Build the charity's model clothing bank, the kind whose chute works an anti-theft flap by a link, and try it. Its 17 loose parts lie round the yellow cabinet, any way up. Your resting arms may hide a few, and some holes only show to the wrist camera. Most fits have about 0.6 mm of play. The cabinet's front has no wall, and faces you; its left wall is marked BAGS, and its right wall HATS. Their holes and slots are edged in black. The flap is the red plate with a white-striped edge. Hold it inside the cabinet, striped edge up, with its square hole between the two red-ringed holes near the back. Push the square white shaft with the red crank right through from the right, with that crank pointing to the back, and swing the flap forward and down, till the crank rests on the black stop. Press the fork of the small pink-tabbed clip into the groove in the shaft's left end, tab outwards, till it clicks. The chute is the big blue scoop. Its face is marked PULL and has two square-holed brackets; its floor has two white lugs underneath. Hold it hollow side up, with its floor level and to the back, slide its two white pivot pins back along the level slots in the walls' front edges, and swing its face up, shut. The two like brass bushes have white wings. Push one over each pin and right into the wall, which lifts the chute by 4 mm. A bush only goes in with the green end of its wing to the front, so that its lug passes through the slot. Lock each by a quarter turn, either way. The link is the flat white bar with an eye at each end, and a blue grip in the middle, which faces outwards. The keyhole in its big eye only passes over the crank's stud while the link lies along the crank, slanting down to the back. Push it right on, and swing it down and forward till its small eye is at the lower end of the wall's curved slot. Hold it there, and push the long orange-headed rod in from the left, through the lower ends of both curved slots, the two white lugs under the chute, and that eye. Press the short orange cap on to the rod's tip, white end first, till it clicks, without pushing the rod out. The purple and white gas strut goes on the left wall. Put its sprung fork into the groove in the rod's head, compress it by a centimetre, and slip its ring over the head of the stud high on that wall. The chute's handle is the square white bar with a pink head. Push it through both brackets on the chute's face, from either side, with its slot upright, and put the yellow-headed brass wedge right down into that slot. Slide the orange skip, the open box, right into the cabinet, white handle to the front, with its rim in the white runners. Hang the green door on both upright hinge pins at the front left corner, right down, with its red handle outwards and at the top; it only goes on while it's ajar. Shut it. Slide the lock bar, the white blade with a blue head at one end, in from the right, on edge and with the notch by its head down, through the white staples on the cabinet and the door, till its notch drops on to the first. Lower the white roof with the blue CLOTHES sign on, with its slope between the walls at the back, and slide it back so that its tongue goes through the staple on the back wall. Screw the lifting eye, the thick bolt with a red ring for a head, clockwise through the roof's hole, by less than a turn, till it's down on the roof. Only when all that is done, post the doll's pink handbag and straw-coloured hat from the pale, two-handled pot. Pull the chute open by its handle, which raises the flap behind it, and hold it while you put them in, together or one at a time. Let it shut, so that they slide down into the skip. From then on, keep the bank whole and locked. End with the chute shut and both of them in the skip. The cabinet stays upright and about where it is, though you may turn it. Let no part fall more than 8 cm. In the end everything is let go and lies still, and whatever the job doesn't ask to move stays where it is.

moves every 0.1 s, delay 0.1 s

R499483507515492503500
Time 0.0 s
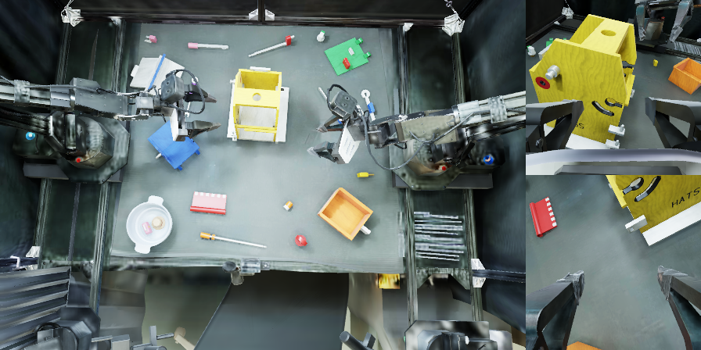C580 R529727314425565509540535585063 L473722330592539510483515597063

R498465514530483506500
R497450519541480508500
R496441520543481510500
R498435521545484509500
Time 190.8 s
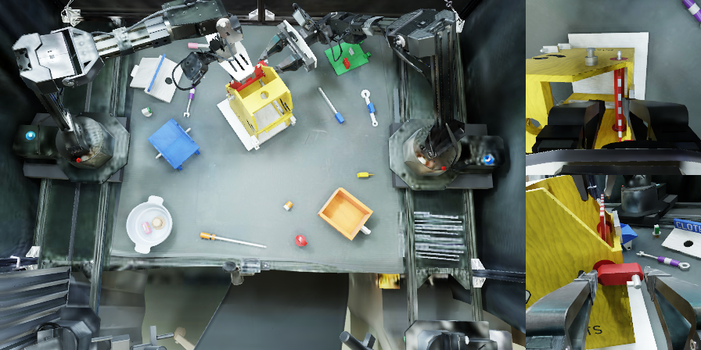C580 R498732365416501445446514583039 L486721352511599489554484417017

L493508502499499504500
L492504503499499504500
L491498504499499505500
L490493505499498505500
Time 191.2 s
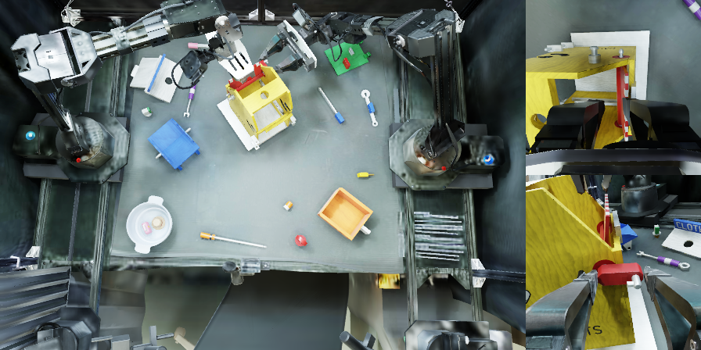C580 R498732365416501445446514583039 L486718352512599488553484417018

L489488507499498505500
L490483508499498505500
L489481510499498505500
L489480511499497505500
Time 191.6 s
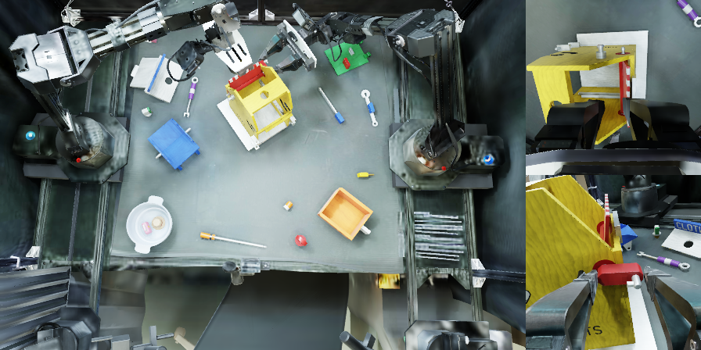C580 R498732365416501445446514583039 L486708352512599488552484416018

L491494509499497505500
L492506508499497506500
L494514507499497506500
L494515507499497506500
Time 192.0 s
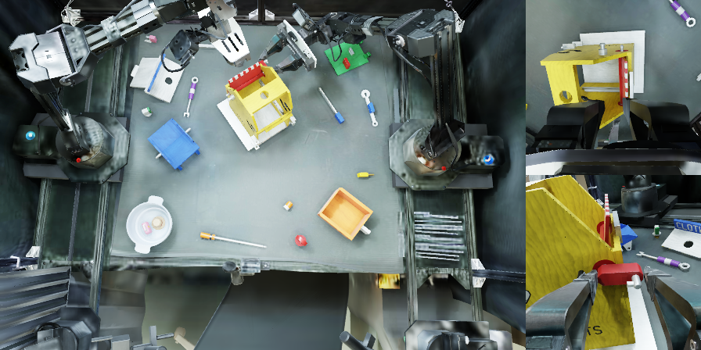C580 R498732365416500445446514583039 L485701353512599488551484416018

L494518508499496506500
L494517507499496506500
L494517507499496506500
L494518507499497506500
L494518507499497506500
L494517507499497506500
L494517507499497506500
L494518507499496506500
L494517506499497506500
L494517507499497506500
L494517507499497506500
L494517506499497506500
L494517506499497506500
L494517506499497506500
L494517507499497506500
L494517507499497506500
L494517506499497506500
L494518507499497506500
L494517507499497506500
L494517506499497506500
L494517506499497506500
R500499499511499507490 L494518506499497506500
R500497500523500515490 L494517507499497506500
R500495500530500520490 L494517507499497506500
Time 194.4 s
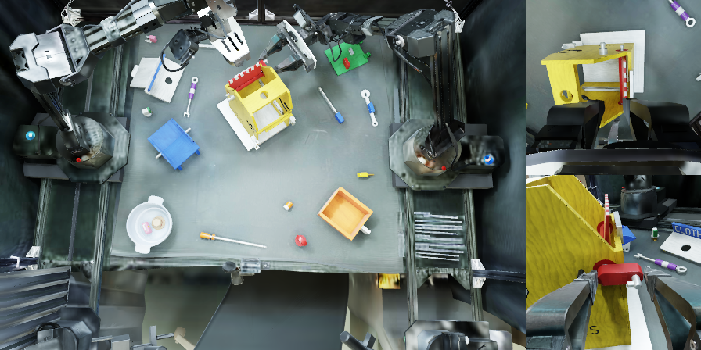C580 R498731365416500445445504583039 L485701353512599489552484416018

R501495499531500521490 L494517507499497506500
R502495499531500520490 L494517507499497506500
R503495499530501520490 L494517506499497506500
R504495499531501520490 L494517506499497506500
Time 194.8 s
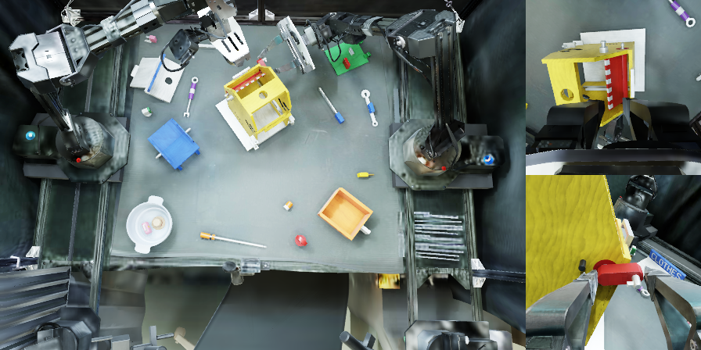C580 R497730365417500445450456575039 L485701353512599489552484416018

R504495498530501520490 L494518507499497506500
R504495499530501520490 L494517507499497506500
R505496498530501520490 L494517507499497506500
R505495498530501520490 L494518506499497506500
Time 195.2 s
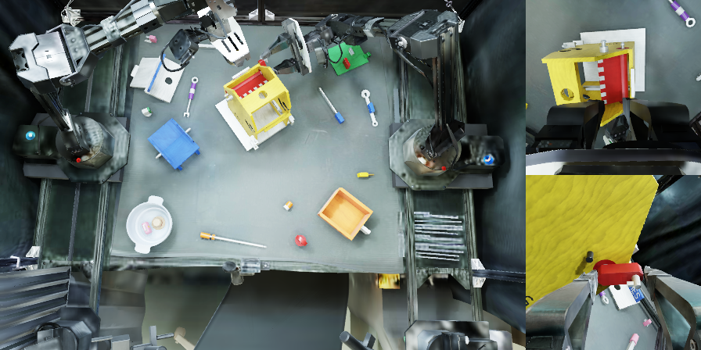C580 R498729364417500445468419549039 L485701353512599489552484416018

R506496497530501520490 L494518506499497506500
R506495498530501520490 L494517506499497506500
R506496497530500520490 L494517506499497506500
R506497497530500520490 L494517506499497506500
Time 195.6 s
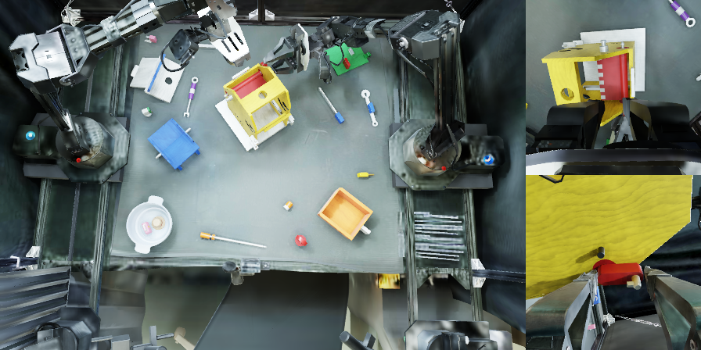C580 R499728363417500445493401512039 L485701353512599489552484416018

R507496497530500521490 L494517506499497506500
R507497497530500521490 L494517506499497506500
R507497496530500521490 L494517507499497506500
R507498496530500521490 L494517507499497506500
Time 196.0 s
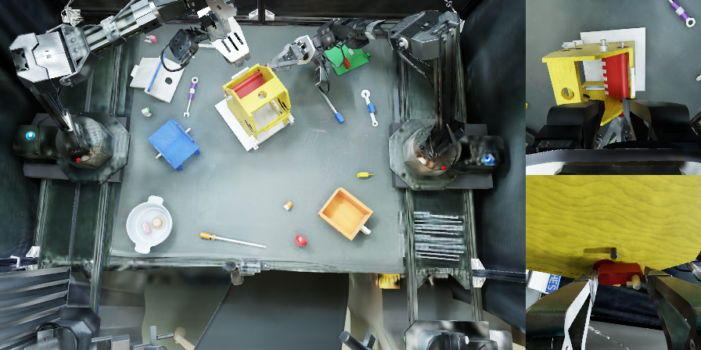C580 R499728361417500445519406472039 L485701353512599489552484416018

R507498498530500521490 L495518506499497506500
R506499497530500521490 L494517507499496506500
R507500497529500521490 L494517506499497506500
R507499499518500514490 L494517507499497506500
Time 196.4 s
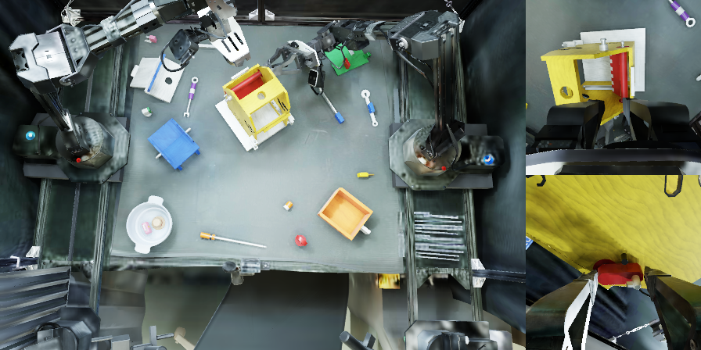C580 R500729360417500444541433438039 L485701353512599489552484416018

R505498500506500506490 L494517507499497506500
R505498501 L494517506499497506500
R505497501 L494517507499497506500
R505497501 L494517506499497506500
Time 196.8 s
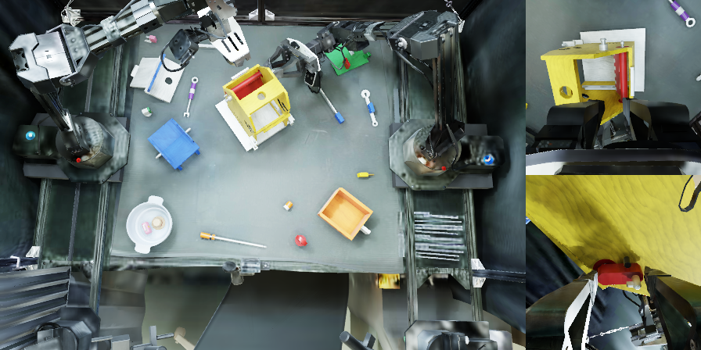C580 R500730359417500444546443431039 L485701353513599489552484416018

R505497501 L494518506499497506500
R505497502 L494517507499496506500
R505497501 L494517506499497506500
R505497501 L495517506499497505500
R505496501 L495518506499497506500
R505497501 L494517507499497506500
R504497501 L494517507499497506500
R504497501 L494517506499497506500
R505497501 L493517506499497506500
R505497501 L493517507499497506500
R505497502 L494517506499497506500
R505497501 L494517506499497506500
R505497501 L494518507499497506500
R505497501 L494517507499497506500
R504496501 L494517507499497506500
R505496501 L494517507499497506500
R505497501 L494518506499497506500
R504497502 L494518506499497506500
R505497501 L494517506498497506500
R505497502 L494517505498497506500
R504497502499500501514 L495516505498497505500
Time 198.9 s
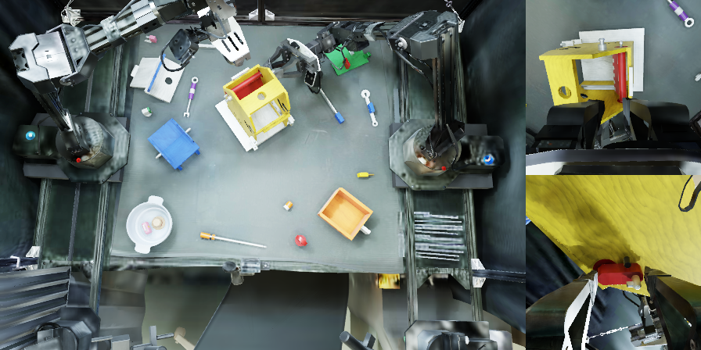C580 R500730359417500444546443431039 L484701353512599489552484416018

R503499503499500501512 L495516505499497505500
R503498503499500501510 L495515505499497505500
R504499504 L495515505499497505500
R504499506 L496516504498497505500
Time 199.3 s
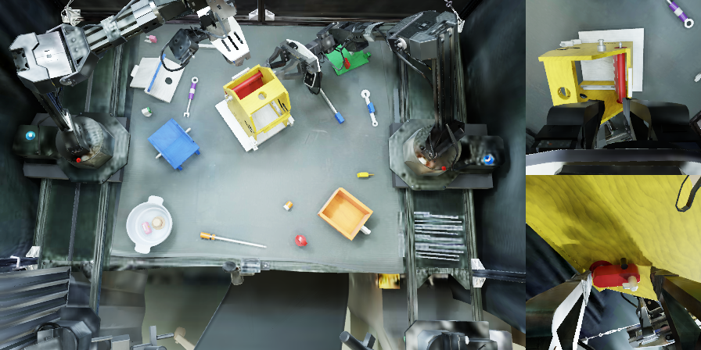C580 R500729359417499444547443432050 L484701354512599489552484416018

R504498506 L496516504498498505500
R504499506 L496516505499498505500
R504499506 L495516504499498505500
R504499506 L495515504499498505500
R504500506 L495515504498498505500
R504499506 L495516504498498505500
R504499506 L495516505499498505500
R503500505 L495516504499498505500
R502500504 L495515505499498505500
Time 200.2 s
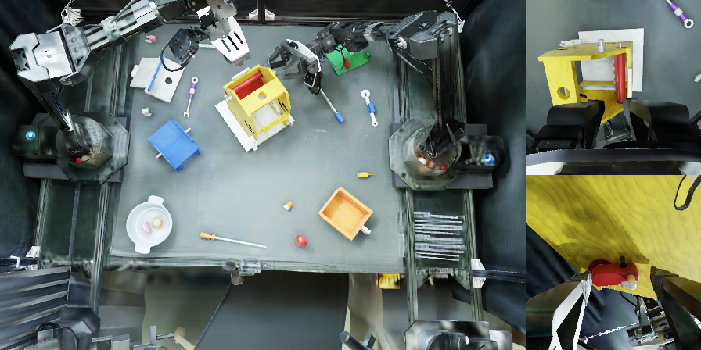C580 R501729359417499444547443432050 L484701354512599489552484416018

R501501503 L495516504498498505500
R501500501 L495515504498498505500
L495516505499497505500
L495515504499498505500
L496515504499498505500
L495515505499497505500
L496515504499498505500
L495515504498498505500
L495515504498498505500
L496515504499498505500
L495516505499498505500
L495515505499498505500
L496516504499498505500
L496516504498498505500
L496515504499498505500
R504501504 L492510506500489503521
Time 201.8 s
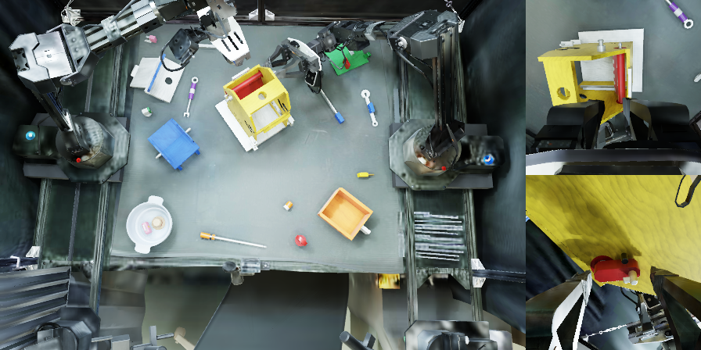C580 R501729360417499444547443432050 L484701354512599489552484416018

R508502507 L490503507501481501522
R514500513 L476509515503468503512
R519499515499501499500 L463519523503458506500
R515489515496503498513 L452529531503453508500
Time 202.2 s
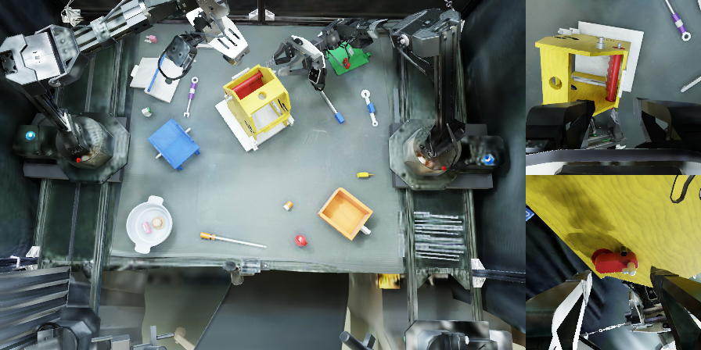C580 R504729362417499444547444432050 L480701356514599494573486433039

R510478513493504497513 L446533535503453509500
R497459511487507494508 L442536536502454509500
R486445510483510492500 L440536536502455509500
R474440511480513491500 L439536536502455509500
